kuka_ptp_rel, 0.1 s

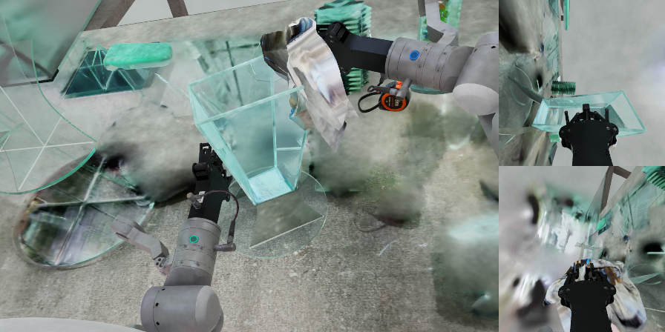R joints 50 44 -39 -73 131 49 4, 593 -117 337, 47 88 -3, 26 -17 -95, 27. L joints 1 6 49 -110 -88 -51 11, 462 34 225, 100 3 5, -6 14 99, 0. Camera 0 -204 704, 65 27 -71, 18 -96 -20

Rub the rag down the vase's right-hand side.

R: PTP_REL {A1 -0.38, A2 0.20, A3 0.06, A4 -0.92, A5 0.34, A6 -0.53, A7 -0.43}
R: GRIP(0.0)
L: PTP_REL {A1 0.05, A2 -0.03, A3 -0.14, A4 0.01, A5 0.07, A6 -0.22, A7 0.04}
